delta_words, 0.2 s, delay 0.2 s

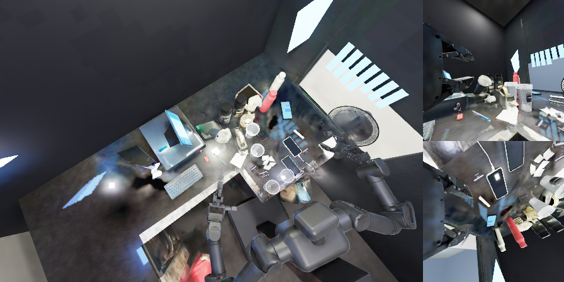R 768 1158 359, -42 63 66, 6 -70 71, 79. L 59 1110 87, 15 -15 98, -5 99 16, 50. Camera 1325, 0 96 28, 100 0 0

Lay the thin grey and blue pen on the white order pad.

R left 127 up 24 away 21 tipnear 4 cw 4 tipleft 10 close 16 L right 0 open 1
